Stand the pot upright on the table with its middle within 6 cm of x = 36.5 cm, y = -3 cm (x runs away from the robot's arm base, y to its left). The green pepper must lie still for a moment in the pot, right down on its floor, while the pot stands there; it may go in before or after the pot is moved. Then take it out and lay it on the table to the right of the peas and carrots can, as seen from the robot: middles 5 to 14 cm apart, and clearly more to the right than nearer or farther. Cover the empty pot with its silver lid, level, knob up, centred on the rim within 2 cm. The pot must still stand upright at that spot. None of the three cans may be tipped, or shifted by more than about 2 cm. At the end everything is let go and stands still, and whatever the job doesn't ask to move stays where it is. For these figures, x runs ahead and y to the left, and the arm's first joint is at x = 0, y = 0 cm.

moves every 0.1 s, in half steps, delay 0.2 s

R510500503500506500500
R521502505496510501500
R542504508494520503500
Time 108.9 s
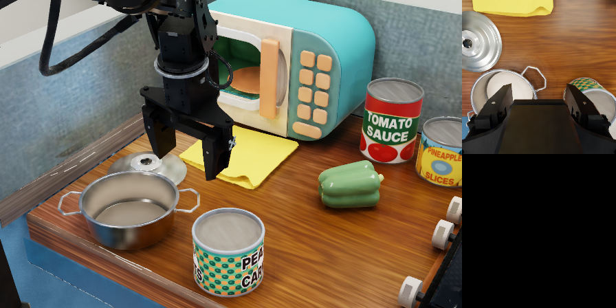C532 R490583380503599514419495559056

R558506512492528503500
R579506517493538505500
R592508520491544505500
R600512520489548506500
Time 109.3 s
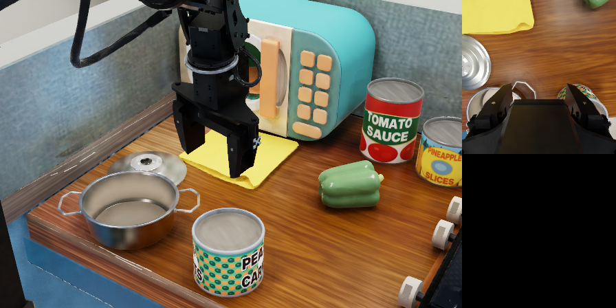C532 R498583382504599511429495570056

R602516520489548506500
R594520519491544505500
R583524517491538505500
R564526511493530505500
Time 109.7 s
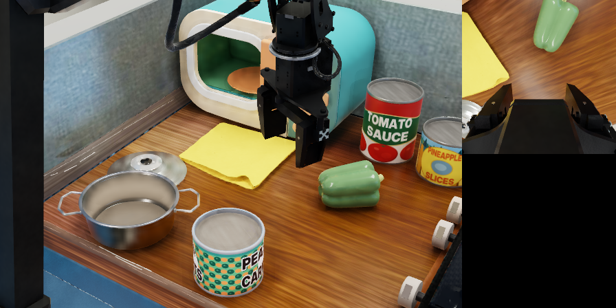C532 R517584387502600506456496590056

R552528509493524505500
R535526505494518503500
R525524505496512501500
R510514501496504501500
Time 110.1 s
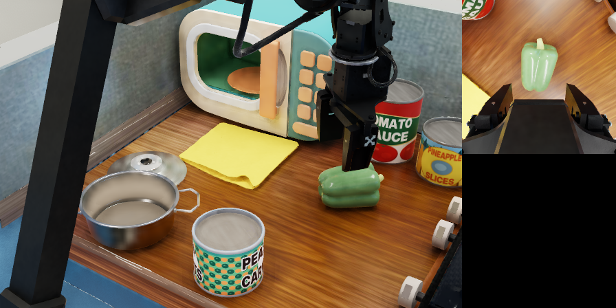C532 R529588390500600502475498597056

R506508499
R502504498
R502506498
R502506498
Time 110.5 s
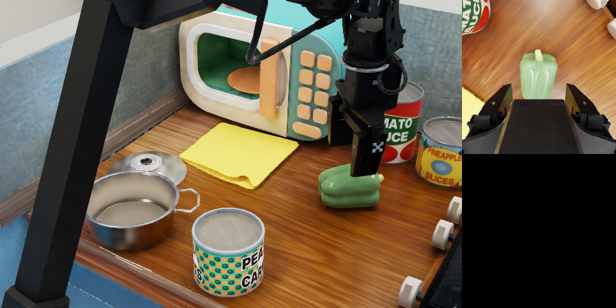C532 R531589390499600502479498598056

R502506498
hold
hold
hold
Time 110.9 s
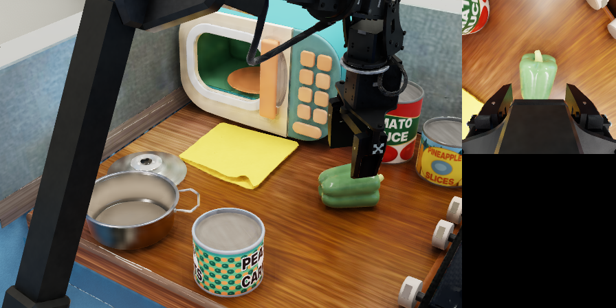C532 R531590390499600501479498598056

hold
R502514500500502500500
R506526499
R504538499
R502544500
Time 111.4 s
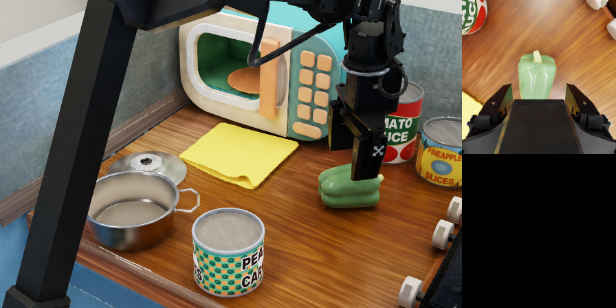C532 R531591390499600501479499598056

R500538500
R498532498
R500518498
R500510498
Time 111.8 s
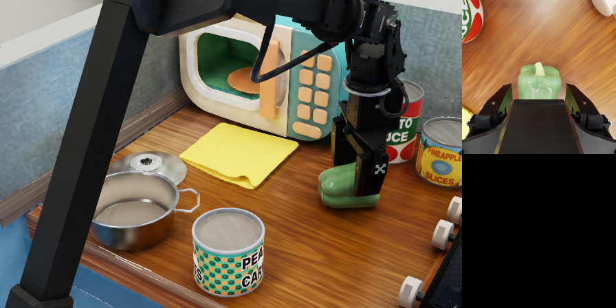C532 R533596391500600502479498598056

R500506498
R500506498
R500504498
R500504498
hold
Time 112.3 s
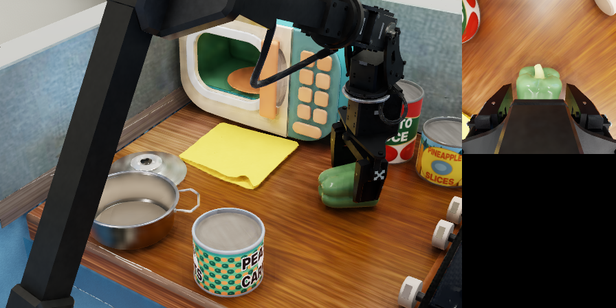C532 R533598391500600502479498598056

hold
hold
hold
hold
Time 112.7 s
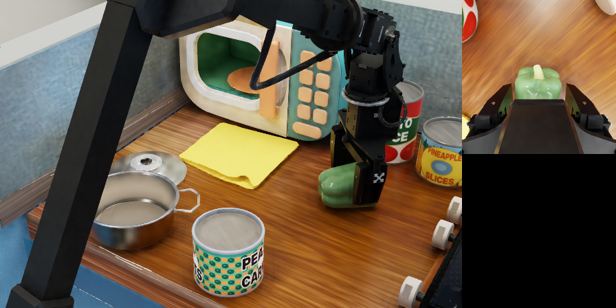C532 R532598391500600502480498598056

hold
R500500502500502500460
R500500502500502500460
R500500502500500500460
R502500500500500500460
R500500500500500500460
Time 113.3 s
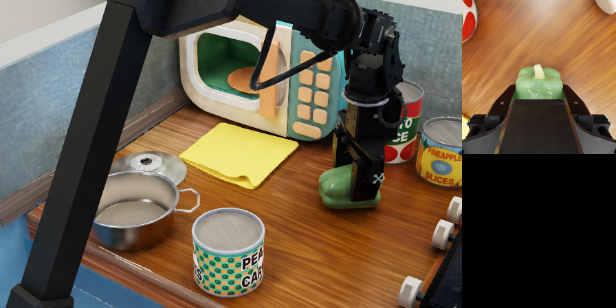C532 R532598391500600502480498598043

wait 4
R500484500
R500470500
R484450498
R465438493
R426434490
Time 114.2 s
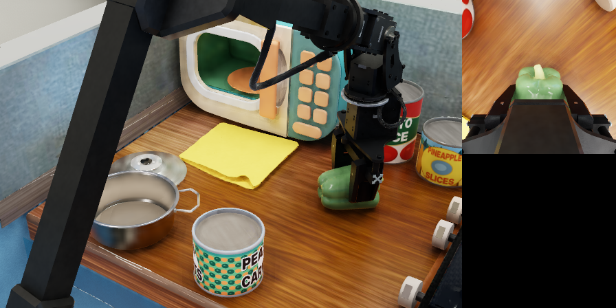C532 R532598390499600500480500598043

R395440486
R362460483498494500490
R353468486500492500490
R354478484502492500490
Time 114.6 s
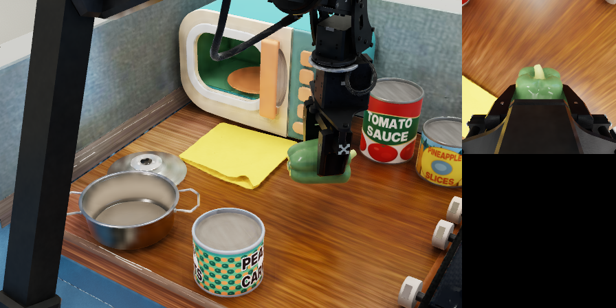C532 R519587386499600500485500599043

R359484485504492499490
R371492484502492500490
R385498486502492500490
R408506489502492500490
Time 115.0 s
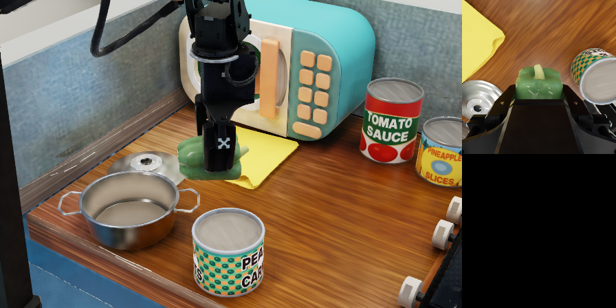C532 R493584383498600499484501599043

R422514491502492500490
R455518494
R479522497
R492514499
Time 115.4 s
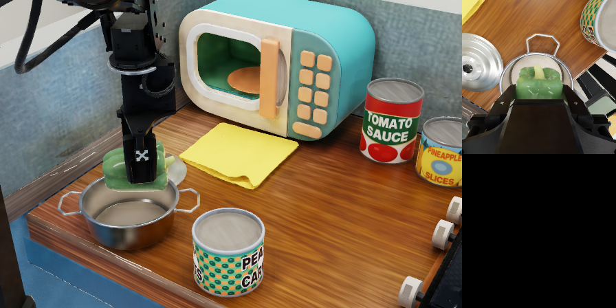C532 R477586381499600499483500598043

R494506497
R494500499
R494500499
R494500501
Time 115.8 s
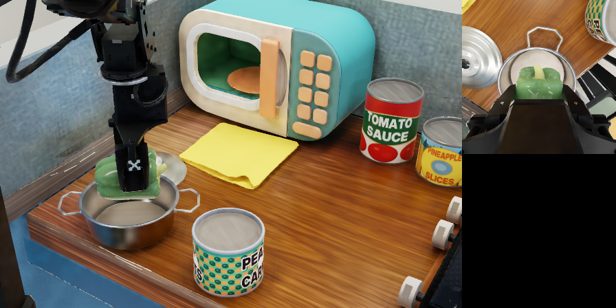C532 R476588381499600501482499598043

R494500501
R494500499
hold
hold
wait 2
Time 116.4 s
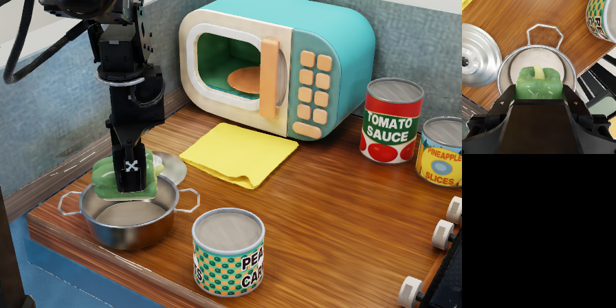C532 R475588381499600501481499598043

R500516502
R498530502
R498540500
R500548498
R500538498
R500528498
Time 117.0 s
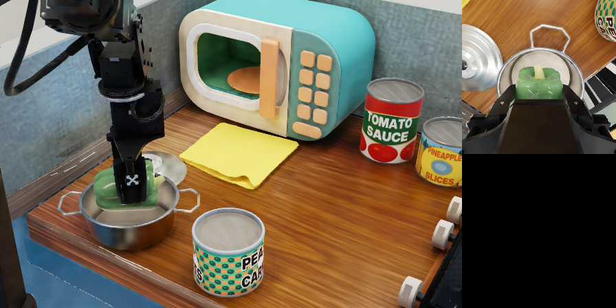C532 R475593382499600503481497598043

R502516500
R500508498
hold
hold
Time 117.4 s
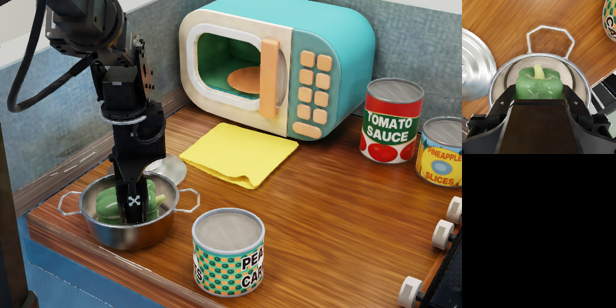C532 R475597382499600502481498598043

R502502500500502500514
R502500500500502500510
R500500498498500500508
hold
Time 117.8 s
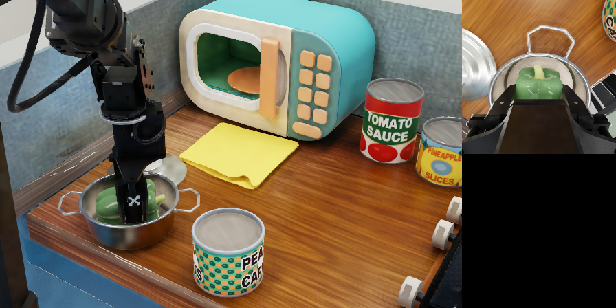C532 R475597382499600502482498598048

R500488500
R500476500
R500460500
R500452502
R501454504
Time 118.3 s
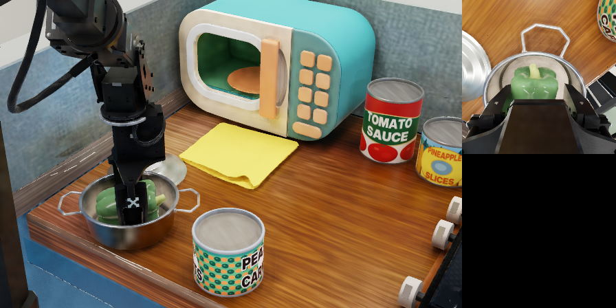C532 R475597380499600498482502598052

R501460506
R501476504
R501484504
R501490504
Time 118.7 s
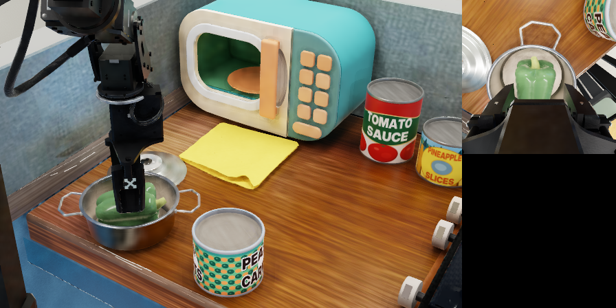C532 R475592379499600497482503598052

R501490504
R501490504
R501490504
R500492502
R500494502
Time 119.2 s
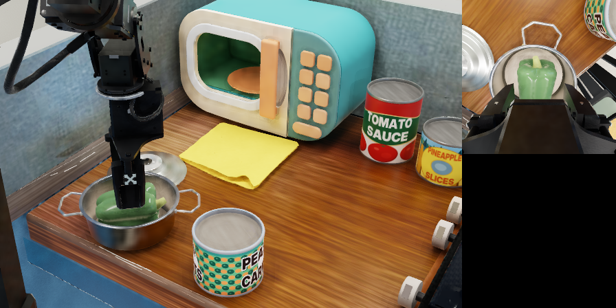C532 R475591380499600498482502598052

hold
hold
hold
hold
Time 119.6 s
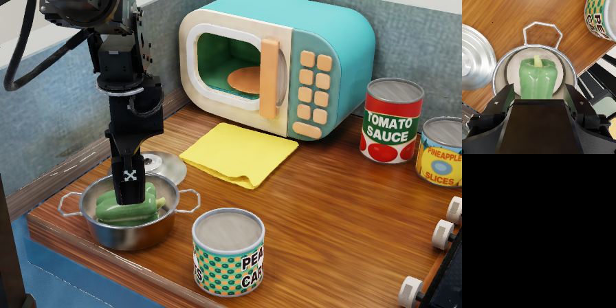C532 R475590380499600498482502598052

R501500490504500499466
R503502479508500501466
R509502464517500504478
R511508452519500503495
R513506452519504505500
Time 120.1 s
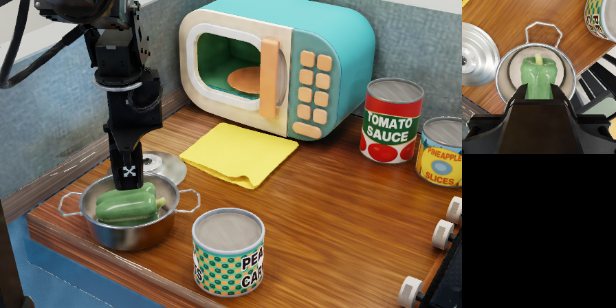C532 R475589379499600504480496598021

R514506456519504505500
R511506466515504504500
R509504475510504503500
R506504487506502501500
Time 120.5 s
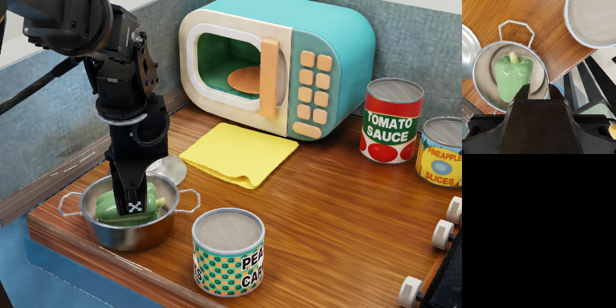C532 R477589371497599516479484596018

R505504493
R504504497
R502504498
R502506498
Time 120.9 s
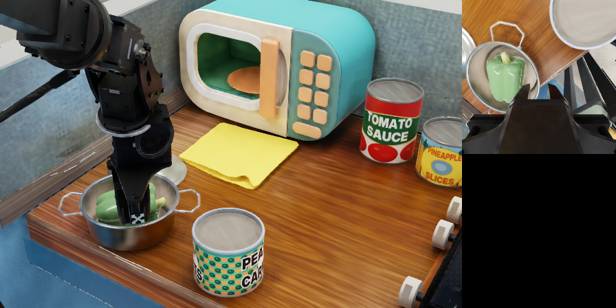C532 R477589368496598519479481596018

R502506498
hold
hold
hold
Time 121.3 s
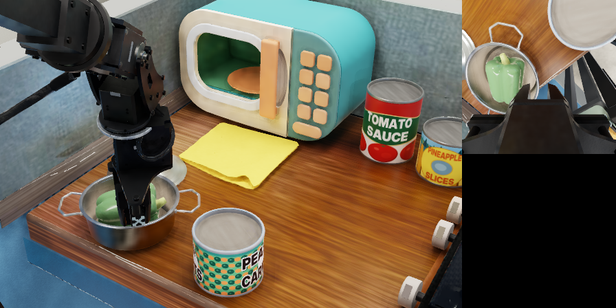C532 R477589368496598519480480596018

hold
R500510502
R499520504
R499530506
R497538506
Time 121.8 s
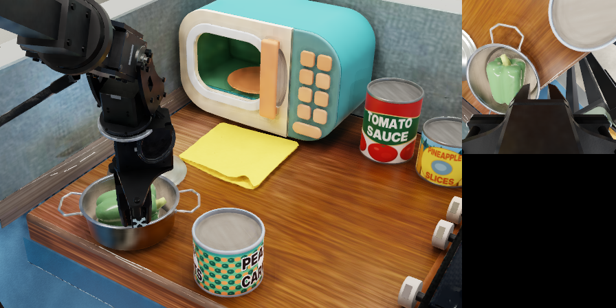C532 R478590369497598521480478596018

R496538503
R494534501
R494526503
R494522501
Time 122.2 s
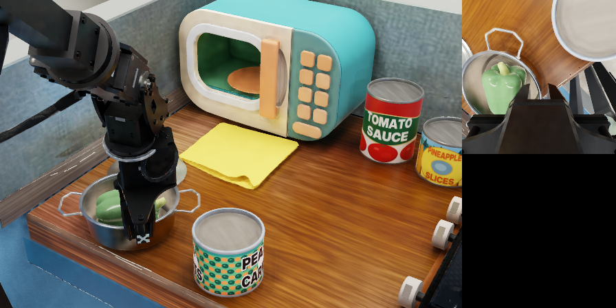C532 R478595370497597523481477596018

R496514499
R495508497
R496504499
R496504499
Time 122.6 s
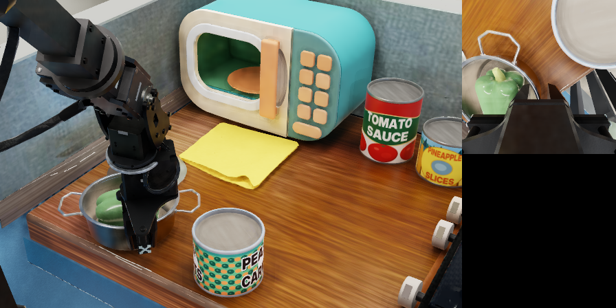C532 R478598371497598522482478596018

R496504499
R496504499
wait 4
R500500500500500500482
R500500500500500500482
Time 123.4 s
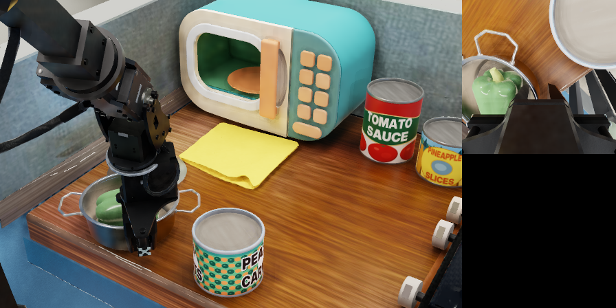C532 R478599370497598521482479596018

R500500500498502500492
R502500498498502500494
R502500500500500500494
R502500500500500500494
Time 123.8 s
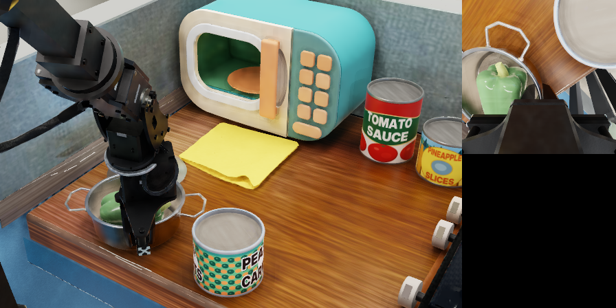C532 R478599371497598522480478595007

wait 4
R498488500
R500474500
R504450499
R506432503
R540428523
R573424546512502496494
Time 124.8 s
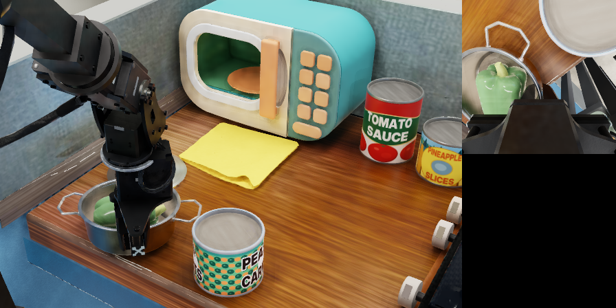C532 R476596367494599514480485597007

R609444545508506497494
R625464539504506499494
R634486522504506499494
R638494507504506499494
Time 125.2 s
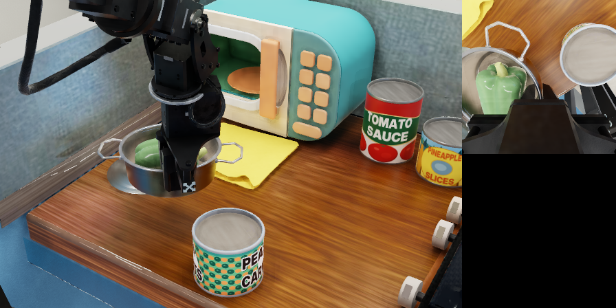C532 R490585374495598517478482596007

R630508490502508500494
R623518483504508497494
R598534478504506497494
R580542481504506499494
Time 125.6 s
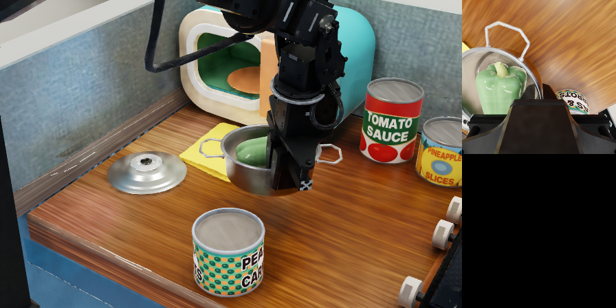C532 R514587374493598516478483596007

R549544491504504497494
R528542500505504495494
R513530504505502495494
R506524501
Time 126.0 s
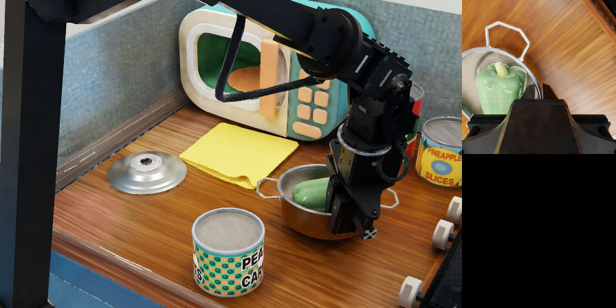C532 R526597371493598516480482596007

R508510501
R506500499
R504500499
R504500499
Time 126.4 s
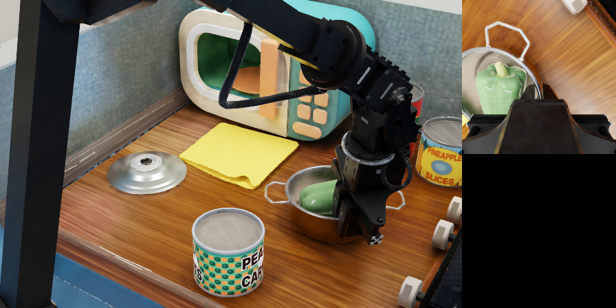C532 R528599373496598520480480596007

R506498499
R506498499
R504498499
hold
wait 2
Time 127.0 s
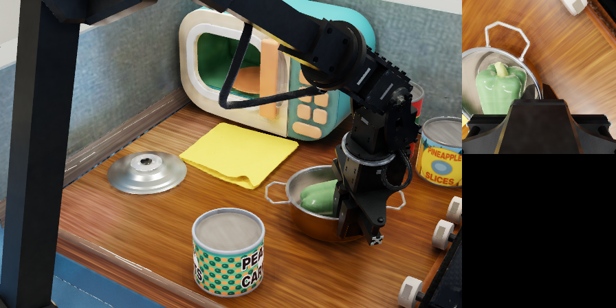C532 R528599373497598520480480596007

R502500500500500500514
R502500500500500500511
R504486499500500500508
R504472499
R503458494
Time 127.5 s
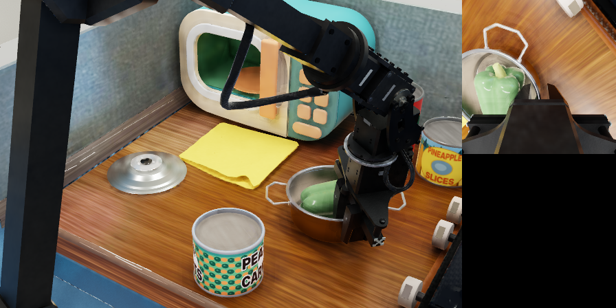C532 R528599372497598520480479596017

R501450490
R503450494
R506460497
R502478498
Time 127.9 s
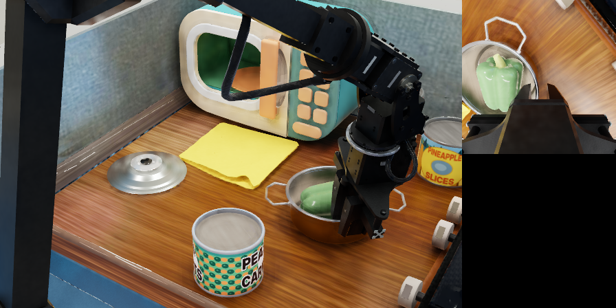C532 R527594371494598519481480596017

R502486498
R500492498
R500492498
R500492498
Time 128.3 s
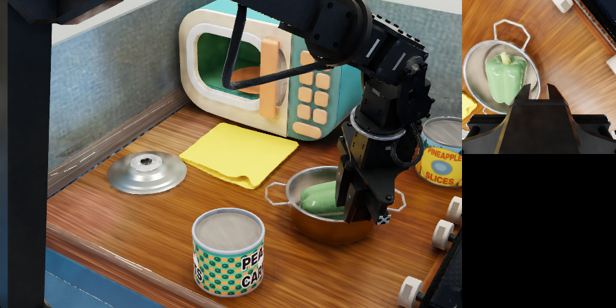C532 R528591370494598520481479596017

R500492500
R500496500
hold
hold
hold
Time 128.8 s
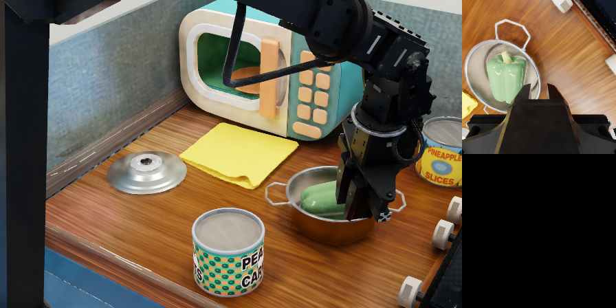C532 R528590370494598520481479596017

hold
R497494508496500499536
R494488517492502499536
R487488534486500498523
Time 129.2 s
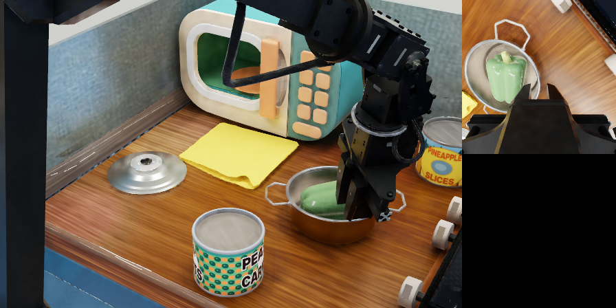C532 R528590370494598519481480596023

R480492547481500497505
R477504552481496497500
R476516548480496499500
R483524535486498500500
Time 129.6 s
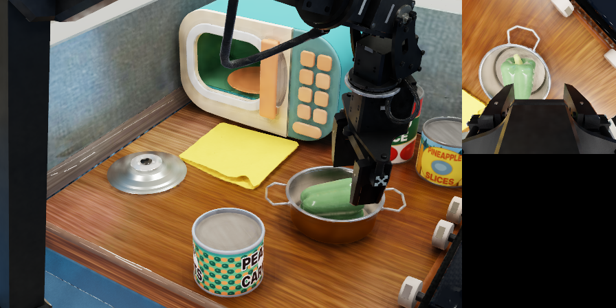C532 R528585375499599510486490598052

R485524526492496501500
R490516514
R493510507
R493508505
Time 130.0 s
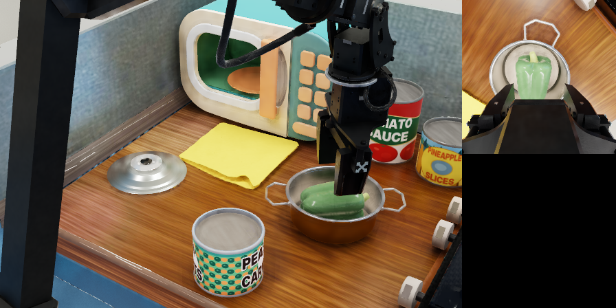C532 R526588380499600502486498599052

R495506505
R494508503
R495508505
R497504505
R496504503
R500500502
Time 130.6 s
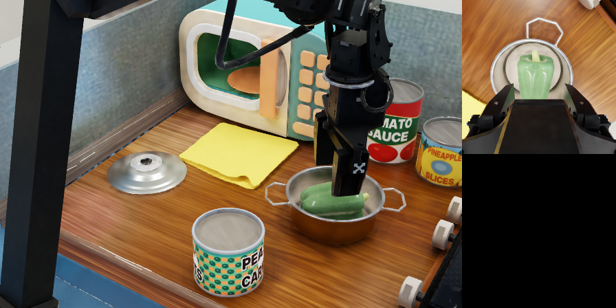C532 R525589380499600501485499599052

R500500500
hold
R500516500500496498500
R500530498500490500500
R498540498500492500500
R498542500
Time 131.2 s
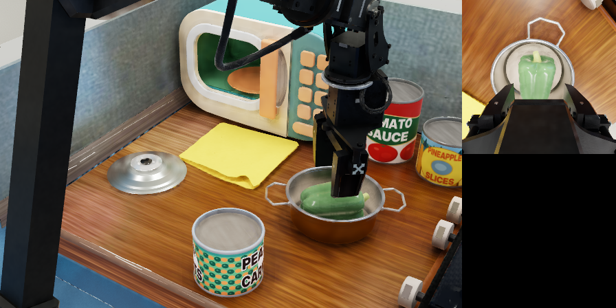C532 R526590381500600501484498599052

R497538496
R498530498
R498516498
R497510496
